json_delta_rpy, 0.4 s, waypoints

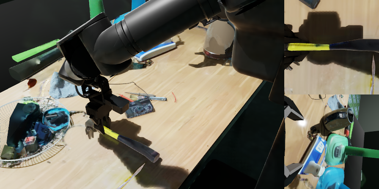R 453 -331 185, 76 21 -61, 27 -96 0, 107. L 377 245 22, -9 -1 -100, -3 100 -1, 19. Camera -204 769 766, 49 -63 -61, -79 -61 1

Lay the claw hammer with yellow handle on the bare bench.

{"left": {"position": {"x": -1.7, "y": 4.1, "z": -1.7}, "rotation": {"roll": 0.3, "pitch": 0.2, "yaw": 0.5}, "grip": 0.00}}
